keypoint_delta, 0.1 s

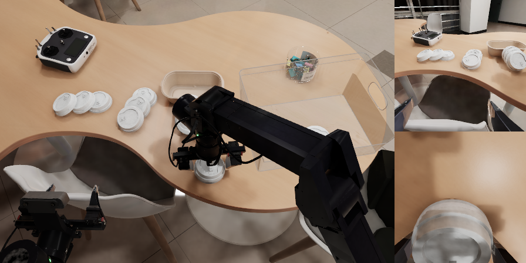R 1 678 349, 0 100 0, 100 0 8, 81. L -290 575 246, 2 17 98, 100 5 -3, 88. Camera 699, -4 83 56, 100 5 0

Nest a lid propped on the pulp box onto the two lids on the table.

R499499499494500503507500504 L500500500
